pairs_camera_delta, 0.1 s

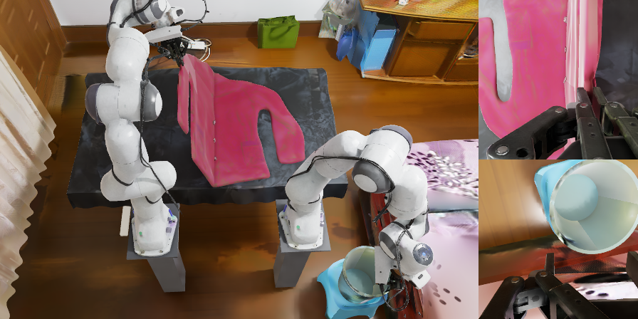R 589 450 1618, 1 45 90, 12 -89 44, 70. L -233 -382 1628, 27 71 65, -96 19 19, 9. Camera 1599, 1 -54 -84

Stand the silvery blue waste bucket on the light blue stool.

R: position x=+0 y=+0 z=+0 grip=+1 | L: position x=-43 y=+18 z=+20 rotation rx=+1.2 ry=-1.2 rz=+1.4 grip=-9
